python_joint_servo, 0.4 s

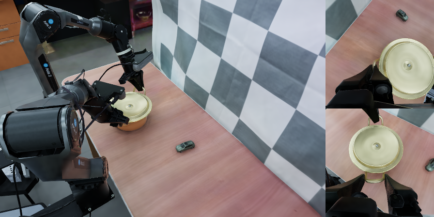R joints 64 61 -26 -26 38 51, 141 17 88, 41 26 -87, 55 -83 1, 51. L joints 10 91 -54 -28 55 83, 302 129 91, 18 -38 -91, -84 -54 6, 6. Camera -15 -541 645, 40 63 -67, 85 -53 0
right.servo_j([1.118, 1.060, -0.445, -0.455, 0.667, 0.890])
right.gripper.move(0.051)
left.servo_j([0.178, 1.581, -0.946, -0.485, 0.957, 1.449])
left.gripper.move(0.006)

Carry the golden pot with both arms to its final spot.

right.servo_j([0.978, 0.911, -0.498, -0.300, 0.808, 0.602])
right.gripper.move(0.010)
left.servo_j([0.078, 1.541, -1.024, -0.447, 1.024, 1.291])
left.gripper.move(0.000)
